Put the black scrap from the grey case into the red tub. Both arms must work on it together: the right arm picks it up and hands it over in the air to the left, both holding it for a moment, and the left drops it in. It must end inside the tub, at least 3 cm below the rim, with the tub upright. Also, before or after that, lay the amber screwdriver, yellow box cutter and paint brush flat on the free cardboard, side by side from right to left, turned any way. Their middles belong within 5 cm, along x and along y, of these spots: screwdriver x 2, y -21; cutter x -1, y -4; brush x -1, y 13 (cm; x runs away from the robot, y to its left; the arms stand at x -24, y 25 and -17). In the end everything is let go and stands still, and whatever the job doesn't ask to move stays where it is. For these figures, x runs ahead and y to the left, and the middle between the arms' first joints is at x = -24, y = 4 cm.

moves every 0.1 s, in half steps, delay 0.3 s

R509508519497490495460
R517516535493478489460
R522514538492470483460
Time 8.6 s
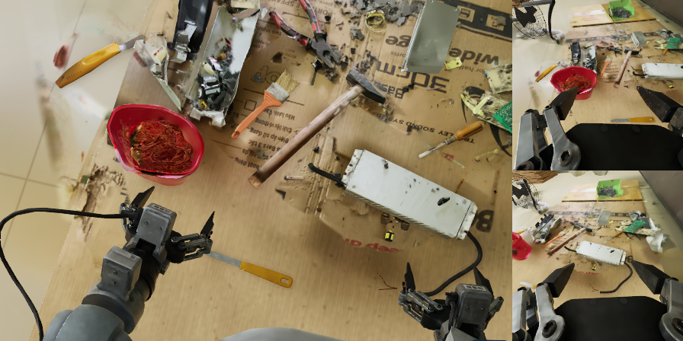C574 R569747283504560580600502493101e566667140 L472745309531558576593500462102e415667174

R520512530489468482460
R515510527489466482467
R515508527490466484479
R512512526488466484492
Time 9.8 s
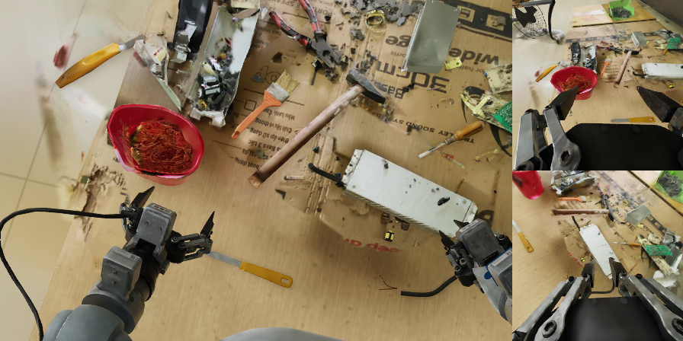C574 R575754299479579558579479558028e610670170 L472745309531558576593500462102e415667174

R515514527490468484500
R514516525490468484500
R516518525489466482500
R516518523488466482500
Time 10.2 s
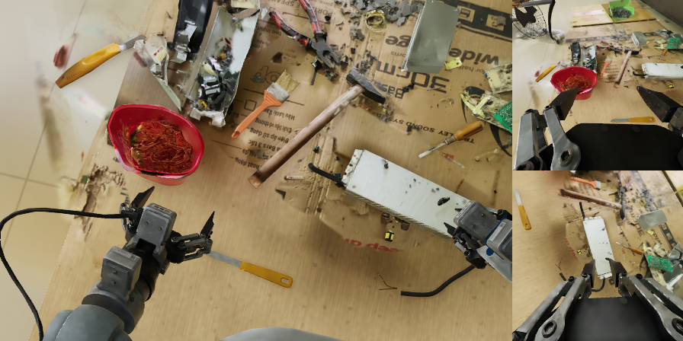C574 R578757303476586546559476577028e620668185 L472745309531558576593500462102e415667174

R516518523488466484500
R512520524490468484500
R513522521489468482500
R509524520490466484500
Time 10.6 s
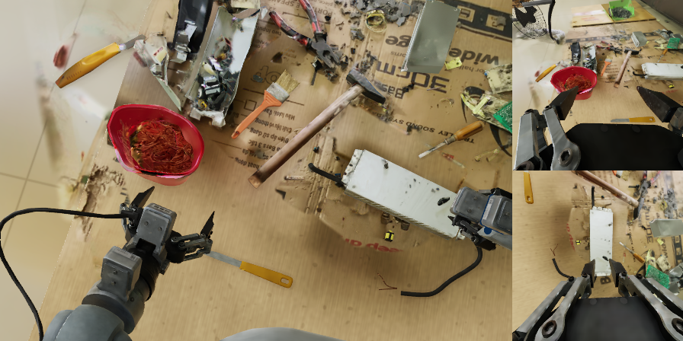C574 R580760307477592532535477591028e624668200 L472745309531558576593500462102e415667174

R511524520490468484500
R512526516488468482500
R510526514488466484500
R510526514488466484500
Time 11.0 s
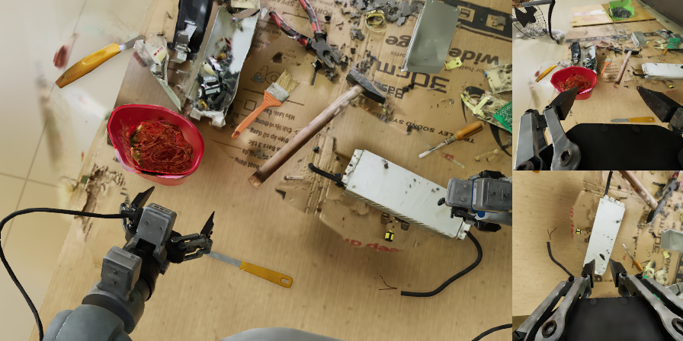C574 R582765311482596520509481598028e624670213 L472745309531558576593500462102e415667174

R511528512488468482500
R509530510489468482500
R508534508490468484500
R507522504492482492500
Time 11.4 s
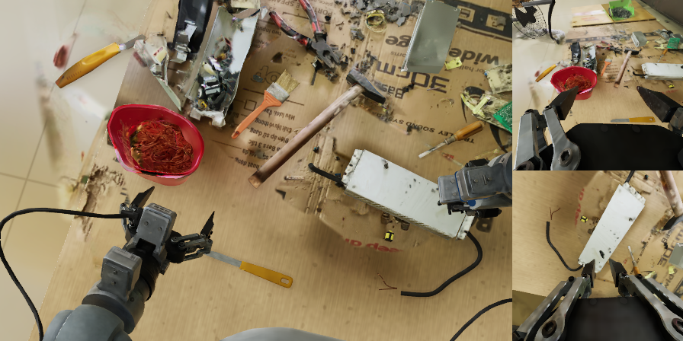C574 R583770314490599508483490598028e621671226 L472745309531558576593500462102e415667174

R505518503497494495500
R507520502499496496500e502490518
R500522500e502490518
R507516502498498499500
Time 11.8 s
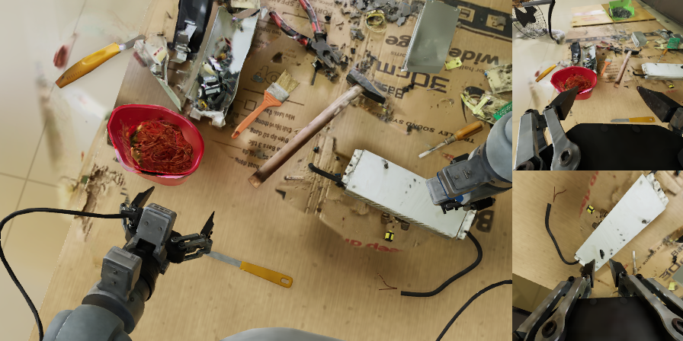C574 R584775315498600501466498594028e618673235 L472745309531558576593500462102e415667174

R504514501498498499500
R500514502
R502516501500496498500
R502514501
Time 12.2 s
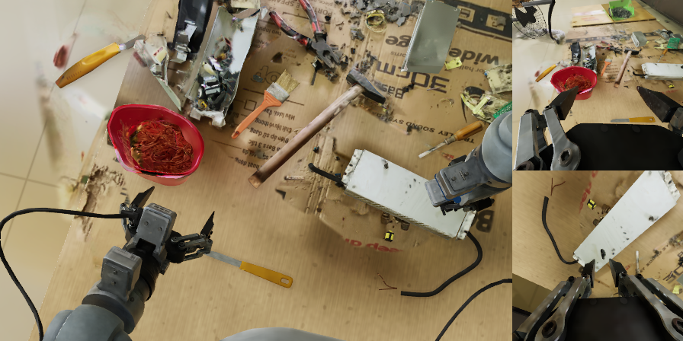C574 R585779315499600500464500593028e617672237 L472745309531558576593500462102e415667174

R500506502
Re503494505
hold
R504500501
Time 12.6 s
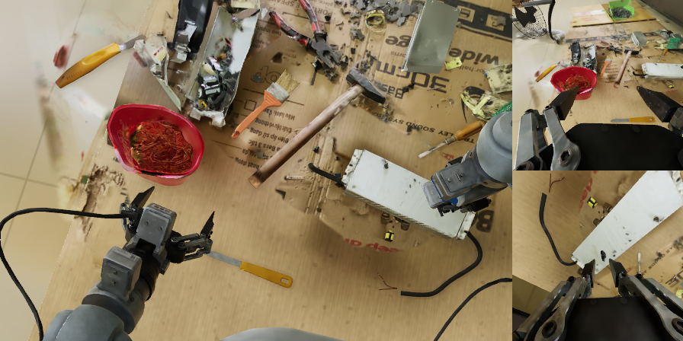C574 R585781315500600500462500593028e616672238 L472745309531558576593500462102e415667174

hold
hold
hold
hold
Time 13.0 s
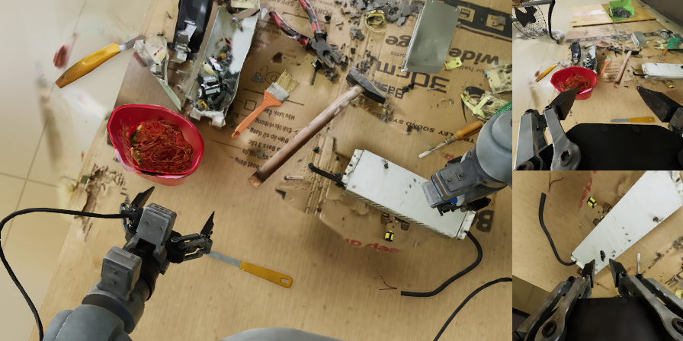C574 R585781316500600500462500592028e616672239 L472745309531558576593500462102e415667174

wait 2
R500508502500494500500
R501518504500490500500
R500520502500490500500
R500520502500490500500
R500516502500494500500
R498514500
R498512500
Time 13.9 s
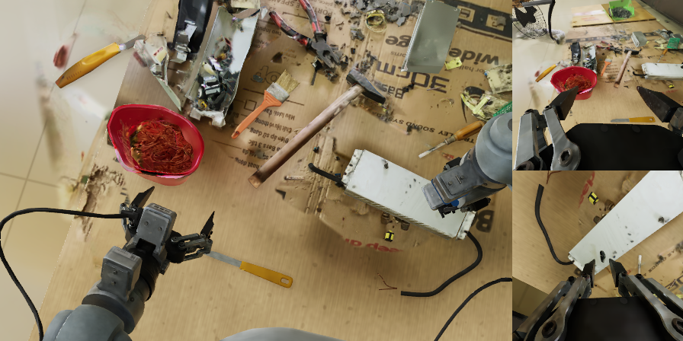C574 R585785316500600500456500590028e616672240 L472745309531558576593500462102e415667174

R498510499
R498506499500498500472
R498504499500498500472
R498502499500500500483
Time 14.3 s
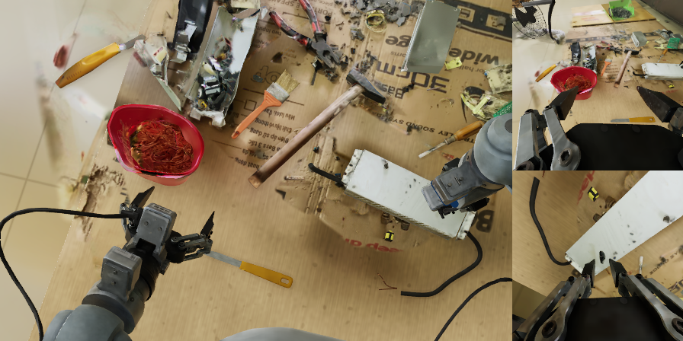C574 R585787317500600500456500590028e615673240 L472745309531558576593500462102e415667174

R498502499500500500493
R498502499500498500493
R498502499500498500493
R498484499
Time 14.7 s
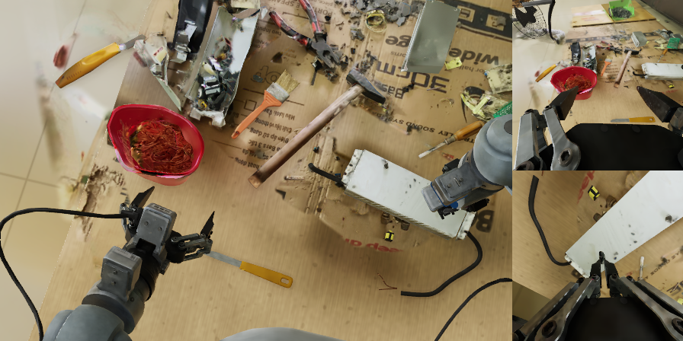C574 R586787317500600500455500589007e615673240 L472745309531558576593500462102e415667174

R498468499
R498450500
R499440504
R498460507
R497484505e508488506
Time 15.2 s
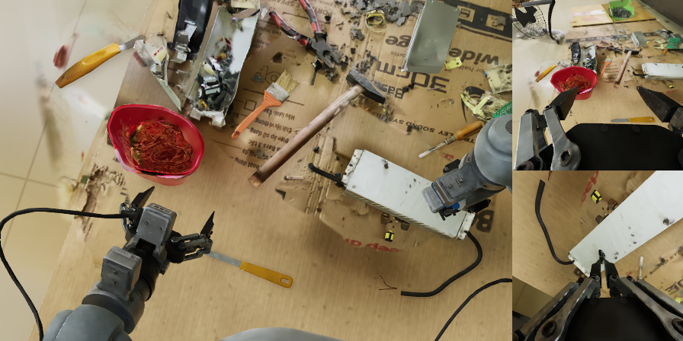C574 R585784316500600500455500589007e616672240 L472745309531558576593500462102e415667174

R498496500
hold
hold
hold
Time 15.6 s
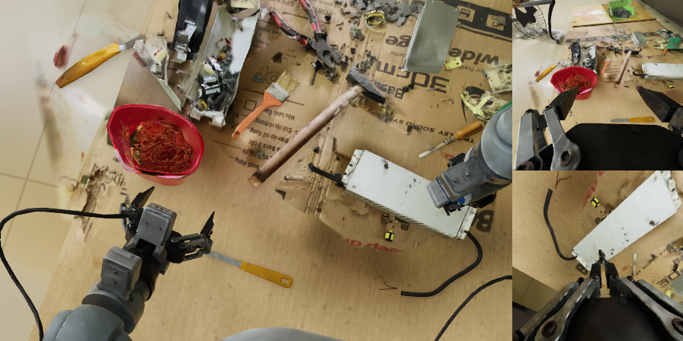C574 R585778316500600500455500589007e619669239 L472745309531558576593500462102e415667174

hold
R473484507497504505493 L520500514500510500460
R448470513497508511493 L540498528498520500460
R454474515500504510493 L533496527500516502460
R456476513497506515493 L530496524502520501460e459518551
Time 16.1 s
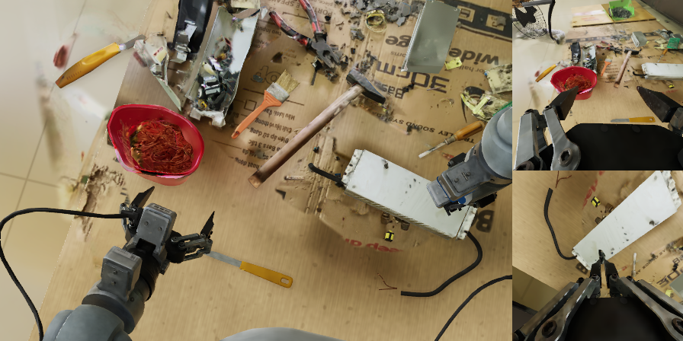C574 R585777316500600499455500589007e619669240 L473745309532558575592500461097e415667175

R445474511493512522493 L536502520499530502469e444518567
R454476515496510517493e498492519 L524498521500524502481
R456478515496510517493e498490519 L524496523500522500494
R448478515494512520493 L532502521498528500500
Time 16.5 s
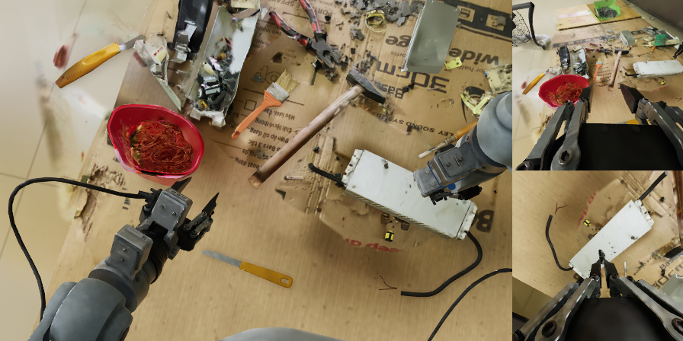C574 R574772318489599497460498592007e617669242 L480745313542559569585500448043e408672184

R456482515496510517493 L525498525500522502500
R452482514494512518493 L526500521500524502500
R444482514493514522493 L534500521499530502500
R449486512494510520493e493498514 L522500523499522502500
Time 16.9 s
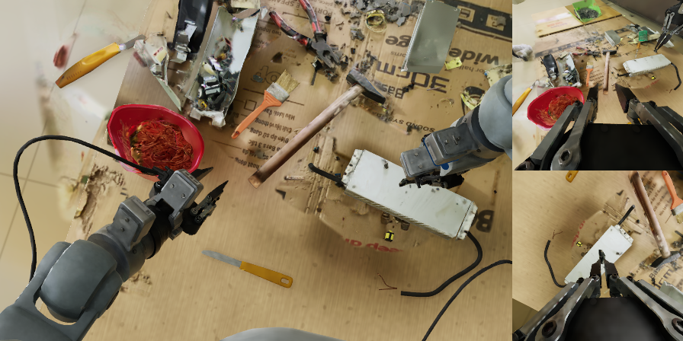C574 R563767321474597496468496595007e616669245 L486744318554559560574501433031e401675197

R453490511494510518493e493496514 L526500523500522502500
R446488515494512520493 L533504519499530502500
R451488512496510517493 L524500523500524502500
R449490512494512520493 L522502523500522502500
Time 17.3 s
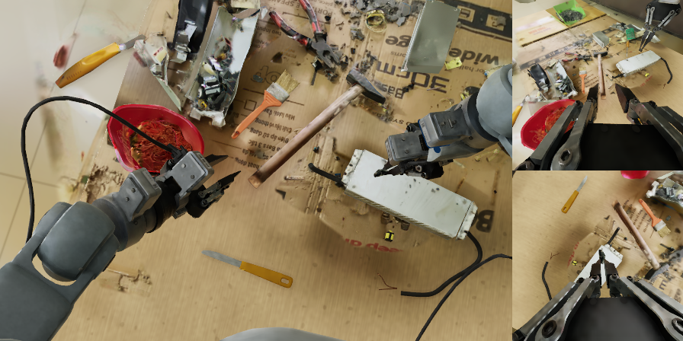C574 R552763324460591494477496597007e614670247 L491744321563560549561501421031e396678210

R440488516493514524493 L533506519499528502500
R449492512494510518493 L524502523500522502500
R451494512494512518493e485508508 L526504523500522502500
R440492516493514524493e481512507 L533510519499530502500
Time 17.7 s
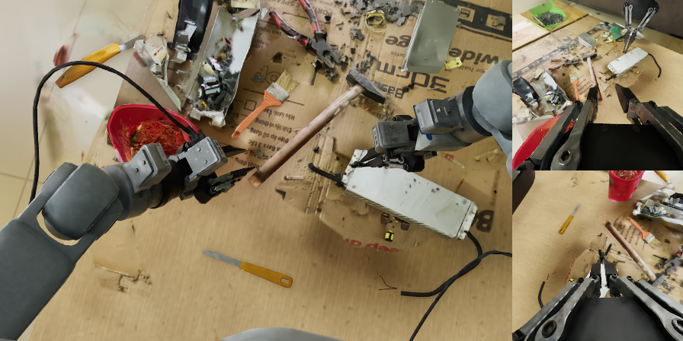C574 R540760326446584495485497599007e611672249 L498745324570561535545500411031e393680224

R453498509496510517493 L526506521500524502500
R457498508497506511493 L519508520500520502500
R459496510498504507493 L523512511499522502500
R457494510498504507493 L523510517500520502500
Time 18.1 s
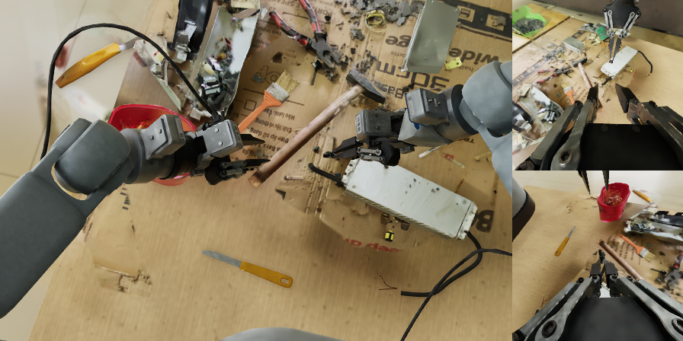C574 R529757329434575497494499600007e607675250 L504745327575562522528500404031e395682239

R473496509499504504493 L517508512500514502500
R491500504 L516510506500510502500
L517510504500508500500
L517510504500506500500
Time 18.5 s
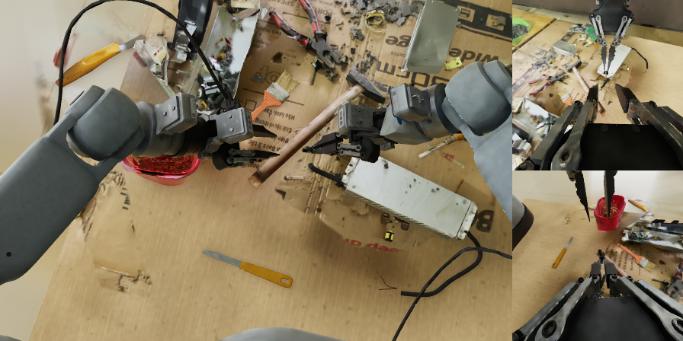C574 R521756331430571498497500600007e603677251 L508747329577563511514500401031e398683250

L514510505500506500500
L515508503500506500500
L513508503500506500500
L513508503500506500500
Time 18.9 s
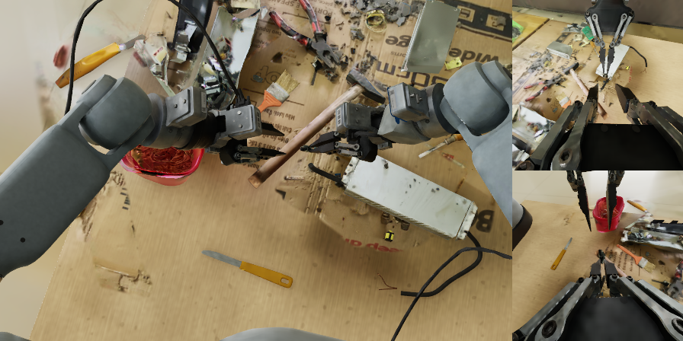C574 R520756331430571498498500600007e603677251 L512749330577563506507500400031e401685254

L507506504
L504502501
Re503492505
Re503492505
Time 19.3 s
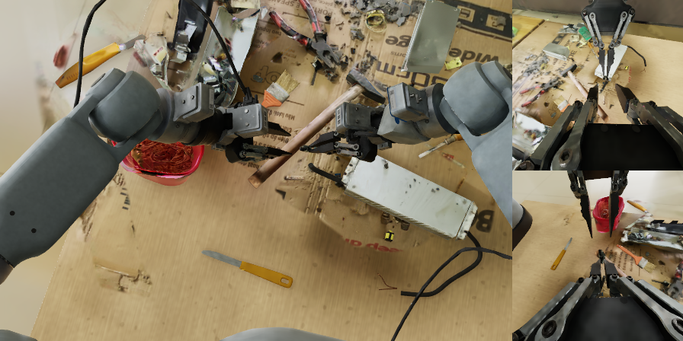C574 R520756331430571498498500600007e603677251 L514750330577563503504500400031e403685257

R504502499
hold
hold
hold
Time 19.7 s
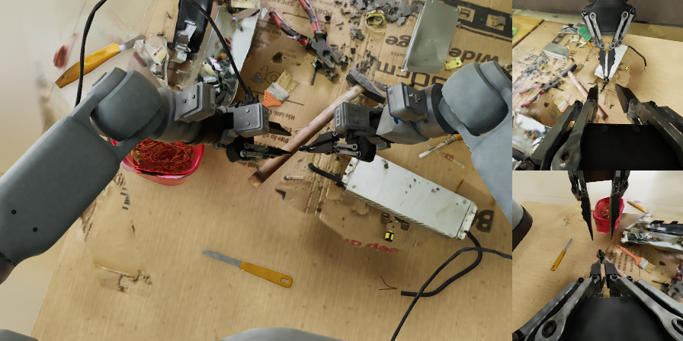C574 R520756331429571498498500600007e603677252 L514750331577564503504500400031e403685257

hold
hold
hold
L510506500
L518512500
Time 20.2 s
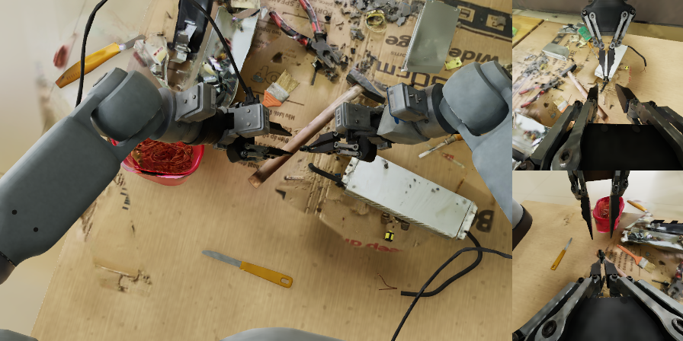C574 R520756331430571498498500600007e603677252 L514750330577564503504500400031e403686257

L516510498
L511510502
L511510502
L511510502
L508508500
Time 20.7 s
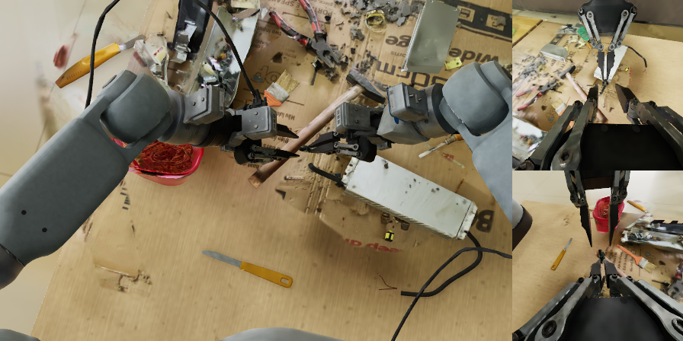C574 R520756331430571498498500600007e603677252 L517752330577563503504500400031e405687258

L509508502
L511510502
L509508502
L502504501
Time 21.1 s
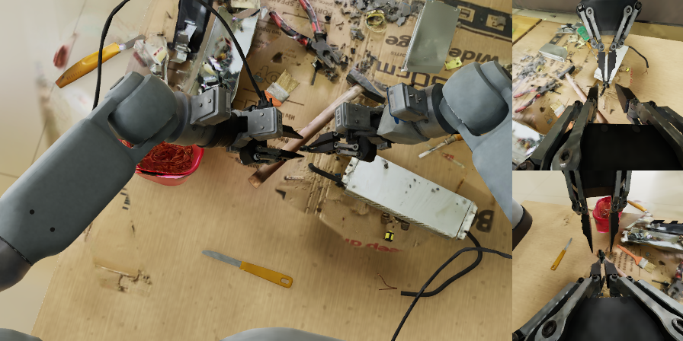C574 R520756331430571498498500600007e603677252 L519754330577564503504500400031e407688258

hold
L498500500500500500469
L498500500500500500469
L498502500500500500480
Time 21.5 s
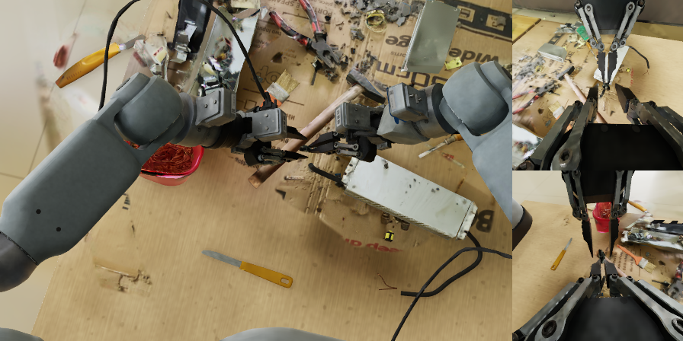C574 R520756331430571498498500600007e603677252 L521755330577563503504500400031e408689258

L500502500498500500493
L498500500498500500493
L498502500500500500493
hold
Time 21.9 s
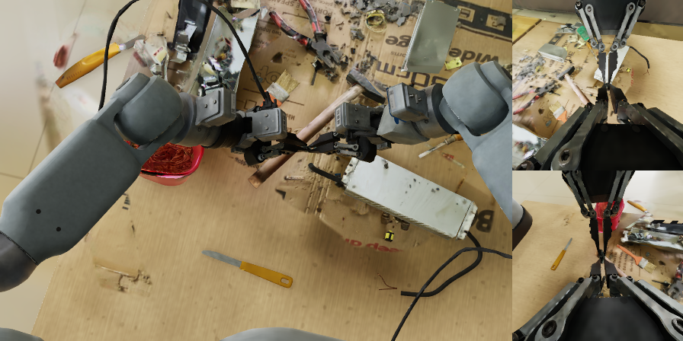C574 R520756331429571498498500600007e603677252 L521755330577563503504500400008e408689258

hold
hold
hold
R500500500500500500533
